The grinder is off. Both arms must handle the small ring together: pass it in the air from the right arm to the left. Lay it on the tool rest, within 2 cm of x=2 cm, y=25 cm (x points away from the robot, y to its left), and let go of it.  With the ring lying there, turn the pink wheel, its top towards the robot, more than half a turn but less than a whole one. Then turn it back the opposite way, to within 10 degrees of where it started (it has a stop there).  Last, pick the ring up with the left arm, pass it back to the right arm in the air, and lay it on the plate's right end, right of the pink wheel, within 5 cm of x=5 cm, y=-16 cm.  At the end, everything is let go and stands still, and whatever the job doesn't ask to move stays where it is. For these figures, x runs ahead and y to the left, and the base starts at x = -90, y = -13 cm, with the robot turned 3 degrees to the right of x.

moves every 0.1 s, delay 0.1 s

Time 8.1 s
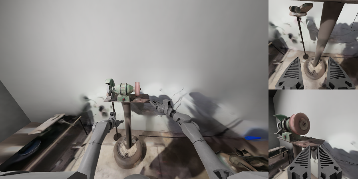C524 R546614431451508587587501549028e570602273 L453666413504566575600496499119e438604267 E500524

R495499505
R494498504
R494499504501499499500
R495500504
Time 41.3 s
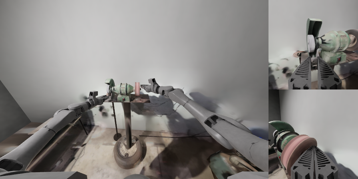C524 R518578457446518582581487557000e586578305 L427599435528518594596500471025e390574270 E500524

L500503494509500496500
L500506497
L501502498
L501502498
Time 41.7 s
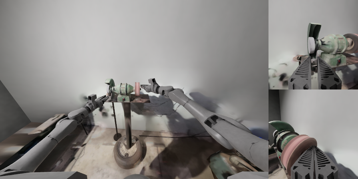C524 R518578457446518582581487557000e586578305 L427599434528507596596499472025e393579267 E500524

hold
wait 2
R497499499
R494498499
R493499498
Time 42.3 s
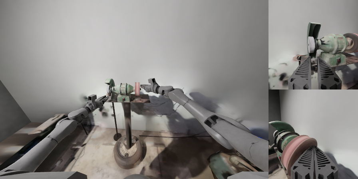C524 R517577456445518582581487557000e586578305 L427599433528507596596499472025e393579267 E500524

R494501496
R495501492
R494501488
R495502483
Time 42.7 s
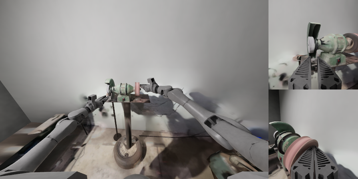C524 R515576455446517583582485556000e586579304 L427599433529507596596499471025e393579267 E500524

R496502480
R496505479
R496507479
R496509481
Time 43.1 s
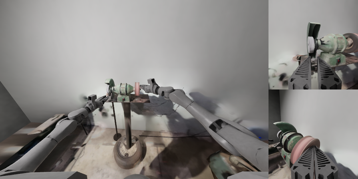C524 R515576449447517583582485556000e589581300 L427599433529507596596499471025e393579267 E500524

R496510482
R496511484
R496511486
R496511487
